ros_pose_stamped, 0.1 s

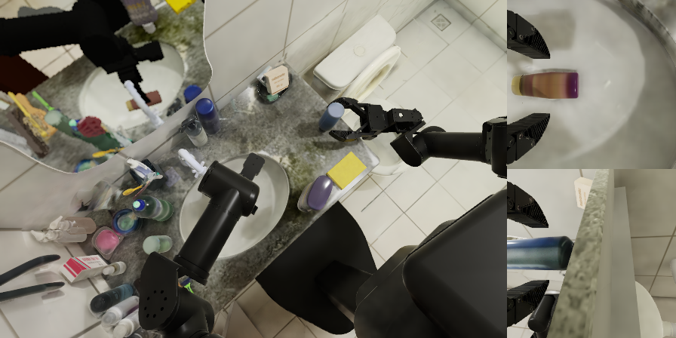R 344 -246 85, 64 76 13, -77 64 1, 77. L 350 119 -58, 1 0 -100, -94 -34 -1, 80. Camera 252 142 912, 15 -14 -98, -65 -76 0
right_pose: {position: {x: 0.3436, y: -0.2458, z: 0.0853}, orientation: {x: -0.278, y: 0.600, z: 0.320, w: 0.678}}
right_gripper: {position: 0.0769}
left_pose: {position: {x: 0.3496, y: 0.1193, z: -0.0576}, orientation: {x: -0.818, y: 0.575, z: -0.003, w: 0.004}}
left_gripper: {position: 0.0797}

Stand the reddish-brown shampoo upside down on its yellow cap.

right_pose: {position: {x: 0.3423, y: -0.2480, z: 0.0850}, orientation: {x: -0.278, y: 0.601, z: 0.320, w: 0.677}}
right_gripper: {position: 0.0773}
left_pose: {position: {x: 0.3490, y: 0.1195, z: -0.0602}, orientation: {x: -0.818, y: 0.575, z: -0.003, w: 0.004}}
left_gripper: {position: 0.0802}
